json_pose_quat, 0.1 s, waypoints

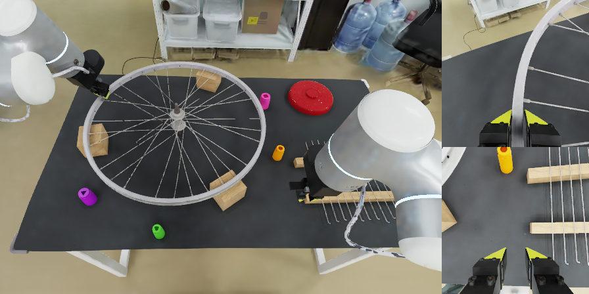R 412 -235 105, 11 1 -99, 2 -100 -1, 24. L 797 388 84, 32 -13 -94, -39 -92 0, 14. Camera 150 15 722, 56 -4 -83, -1 -100 4
{"right": {"position": [0.412, -0.235, 0.105], "rotation": [0.005, -0.998, -0.011, -0.054], "gripper": 0.024}, "left": {"position": [0.797, 0.388, 0.084], "rotation": [0.035, 0.965, -0.194, 0.171], "gripper": 0.014}}

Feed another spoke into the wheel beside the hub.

{"right": {"position": [0.392, -0.285, 0.085], "rotation": [-0.001, -0.999, 0.001, -0.052], "gripper": 0.025}, "left": {"position": [0.797, 0.387, 0.083], "rotation": [0.037, 0.965, -0.193, 0.172], "gripper": 0.000}}
